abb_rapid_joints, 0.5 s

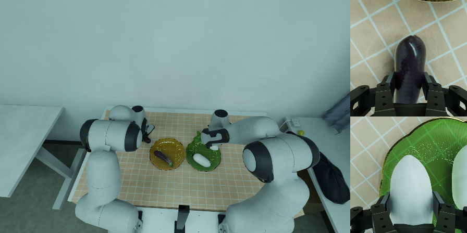R joints 1 9 11 -141 -4 149 98, 472 -199 104, 0 0 -100, -79 61 0, 52. L joints -12 27 9 -127 -8 153 78, 547 278 31, 0 0 -100, -87 50 0, 35. Camera -119 30 1128, 63 2 -78, 4 -100 1
T_ROB_R: MoveAbsJ [1.1,8.8,11.2,-140.6,-3.6,149.0,97.7], vmax, fine, tool0;
T_ROB_R: g_MoveTo 51.6;
T_ROB_L: MoveAbsJ [-12.3,26.6,8.8,-127.0,-7.9,152.9,77.5], vmax, fine, tool0;
T_ROB_L: g_MoveTo 35.0;

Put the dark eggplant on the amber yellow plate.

T_ROB_R: MoveAbsJ [2.4,16.7,10.3,-141.9,-7.4,158.2,97.3], vmax, fine, tool0;
T_ROB_R: g_MoveTo 11.7;
T_ROB_L: MoveAbsJ [-11.3,27.5,8.0,-125.0,-7.7,152.1,77.5], vmax, fine, tool0;
T_ROB_L: g_MoveTo 0.3;
